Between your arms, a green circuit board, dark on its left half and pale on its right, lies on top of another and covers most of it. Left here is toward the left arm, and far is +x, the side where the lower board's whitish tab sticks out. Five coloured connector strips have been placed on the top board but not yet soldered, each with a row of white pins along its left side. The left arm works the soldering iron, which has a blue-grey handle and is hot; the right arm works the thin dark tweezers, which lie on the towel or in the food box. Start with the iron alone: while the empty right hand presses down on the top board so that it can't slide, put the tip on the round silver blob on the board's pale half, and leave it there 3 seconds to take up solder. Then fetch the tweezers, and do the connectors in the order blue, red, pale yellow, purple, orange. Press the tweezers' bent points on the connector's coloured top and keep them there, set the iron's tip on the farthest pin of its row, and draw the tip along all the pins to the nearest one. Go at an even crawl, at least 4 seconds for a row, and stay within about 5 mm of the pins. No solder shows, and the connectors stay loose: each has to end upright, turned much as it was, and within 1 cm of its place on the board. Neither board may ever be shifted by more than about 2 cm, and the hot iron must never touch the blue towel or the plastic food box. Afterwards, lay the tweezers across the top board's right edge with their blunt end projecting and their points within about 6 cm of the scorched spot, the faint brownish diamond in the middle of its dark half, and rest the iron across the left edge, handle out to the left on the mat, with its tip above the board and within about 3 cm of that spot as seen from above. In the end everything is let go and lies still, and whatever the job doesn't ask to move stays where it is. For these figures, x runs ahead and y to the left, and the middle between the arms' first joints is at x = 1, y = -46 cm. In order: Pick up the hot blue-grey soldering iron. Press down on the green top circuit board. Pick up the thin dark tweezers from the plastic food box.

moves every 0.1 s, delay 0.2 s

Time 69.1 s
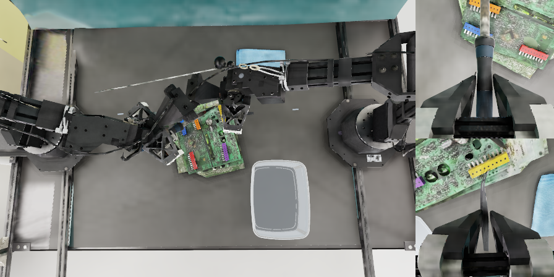C579 R514682301508600498514500599005 L468671284517596520561505421018

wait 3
R501502500
R502503500
R503507501 L500500500
R502512501
R501511500 L499502502500502501490
R501511501 L499503502500504502490
R501509500 L499504502500504502490
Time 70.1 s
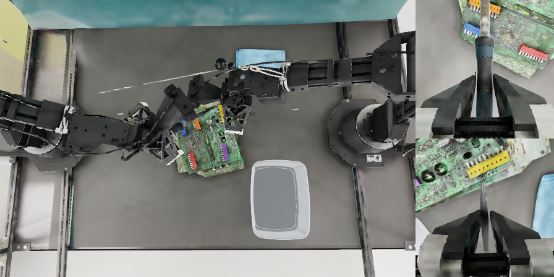C579 R515684302507600499514500599005 L468671284517596520561506421018

R501507500 L499503503
R502507500 L499503502500501501490
R501506500 L499502501
R501505500 L498502501
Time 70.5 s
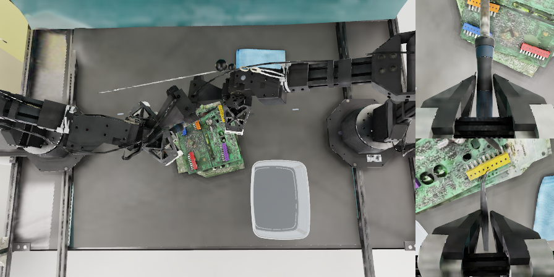C579 R515685302507600499514500599005 L468671284517597519558506419018

R501504500 L498502500500502501490
R500503500 L498502499
R500503500 L499501499
L499502499
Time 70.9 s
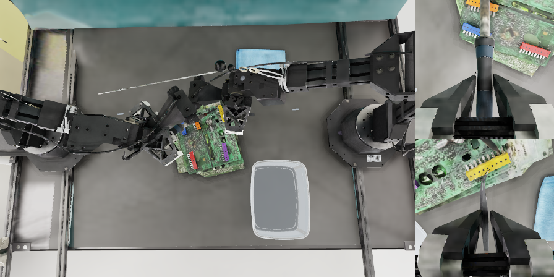C579 R515685302507600499514500599005 L468671284517597519557507418018

L499502499
L499501498500501500490
L498501498
L498501498500502500490
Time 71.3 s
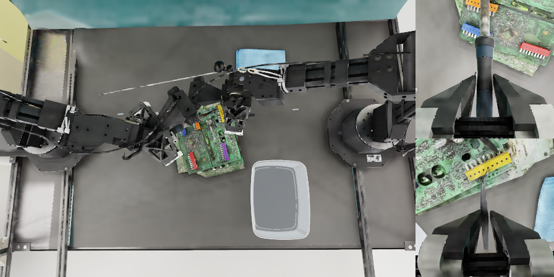C579 R515686302508600498514500599005 L468671284517597519556507418018

L498500498
L498501497
L497501497500502501490
L498501496
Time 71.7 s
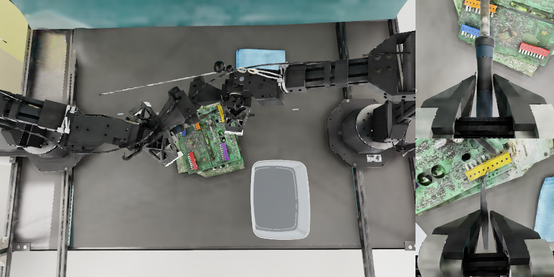C579 R515686302508600498514500599005 L468671284517597519556506417018

L498501496
L498501496501502500490
L499501497
L498501497501502500490
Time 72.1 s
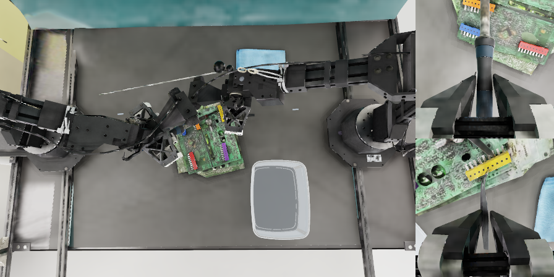C579 R515686302508600498514500599005 L468671283517597519555506417018

L498500497
L498501498500502501490
L498501498
L498501497
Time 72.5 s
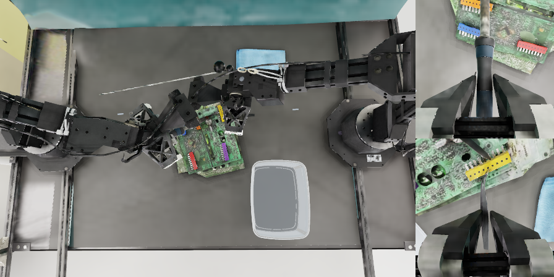C579 R515686302508600498514500599005 L468671282517597519553507416018

L498500498501501500490
L499500497
L498501497500502501490
L498501498
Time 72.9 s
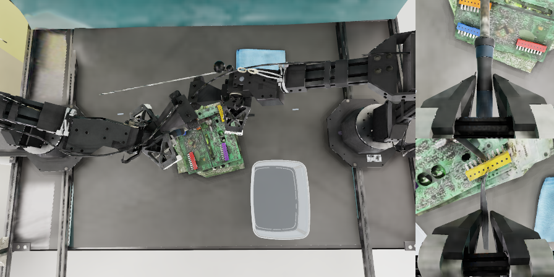C579 R515686302508600498514500599005 L468671282518597519552507415018

L498501498
R500500500 L499501498500501500490
L499501498
L499501497500502500490
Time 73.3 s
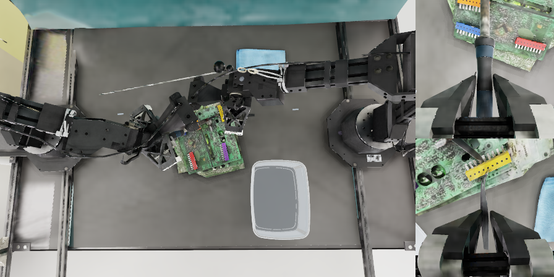C579 R515686302508600498514500599005 L468671281518597518551507414018

L498501498
L498501497501502500490
L498501497
L498500497500502500490
L498500497
L499501498500502501490
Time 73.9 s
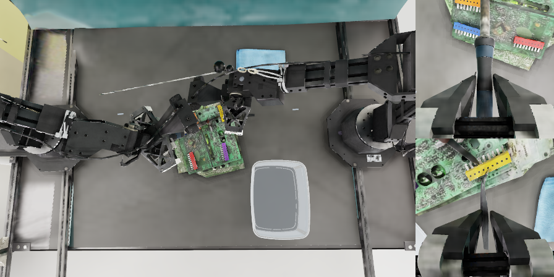C579 R515686302508600498514500599005 L468671281518597518550507414018

L499500498
L498501497
L499500497500502500490
L500500497
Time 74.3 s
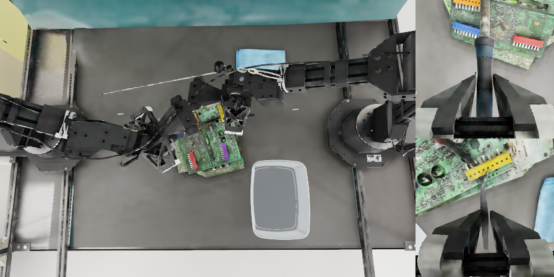C579 R515686302508600499514500599005 L468671280518597518549507413018

L499500497
L499500497
L499500498501502500490
L499500498
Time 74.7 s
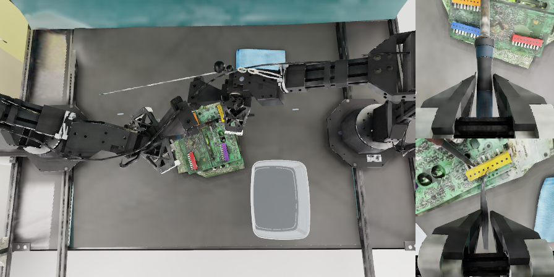C579 R515686302508600499514500599005 L468671280518597518548507412018

L499500497500502500490
R501501500 L499501497
L499501499500502501490
L499500498
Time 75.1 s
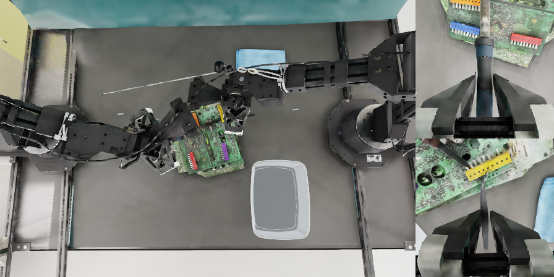C579 R515686302508600499514500599005 L468671279518597518546508412018

L499500498500502500490
L499500498
L500500498
hold
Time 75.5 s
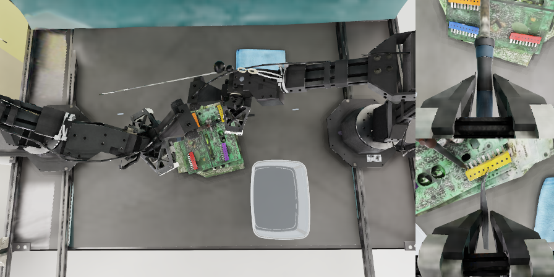C579 R515686302508600499514500599005 L468672279518597518545508411018

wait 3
L500497500
R499499499 L500492499500501498490
R498492500501500503496 L499484498499500495490
R496485500501500505496 L497476495498500493490
R497480499501500505496 L485477485498498494490
